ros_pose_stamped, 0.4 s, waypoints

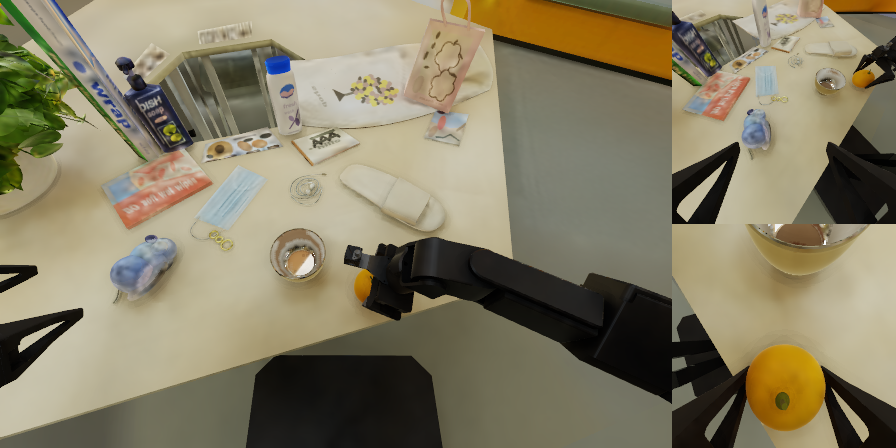R 382 -46 30, 11 41 -91, 97 -26 0, 76. L 312 382 216, 65 -41 -64, -53 -85 -1, 99. Base. Camera 219 23 549, 50 0 -86, 0 -100 0
right_pose: {position: {x: 0.3822, y: -0.0456, z: 0.0302}, orientation: {x: -0.775, y: -0.594, z: -0.172, w: 0.131}}
right_gripper: {position: 0.0758}
left_pose: {position: {x: 0.3117, y: 0.3822, z: 0.2161}, orientation: {x: 0.870, y: -0.252, z: 0.408, w: 0.115}}
left_gripper: {position: 0.0993}
base: {forward: 0.0000, left: 0.0000, turn_left: 0.000}

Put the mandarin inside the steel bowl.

right_pose: {position: {x: 0.3706, y: -0.0473, z: 0.0392}, orientation: {x: -0.779, y: -0.595, z: -0.146, w: 0.132}}
right_gripper: {position: 0.0717}
left_pose: {position: {x: 0.3115, y: 0.3823, z: 0.2159}, orientation: {x: 0.870, y: -0.252, z: 0.408, w: 0.115}}
